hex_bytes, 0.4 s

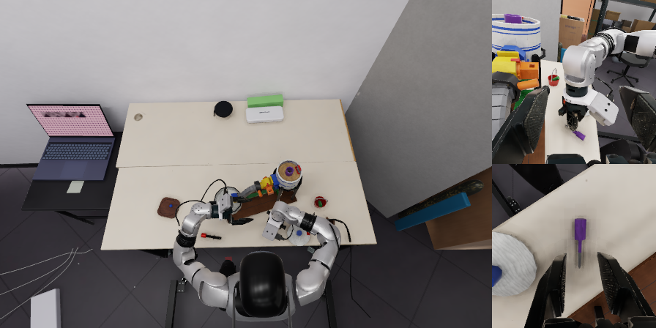R 104 1066 221, -8 98 -16, -89 0 45, 32. L 1 870 239, 99 10 7, 9 -16 -98, 69. Camera 1116, -1 90 44, 100 1 0

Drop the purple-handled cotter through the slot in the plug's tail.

7FD7F78037F57F57F9976800800800800800800258
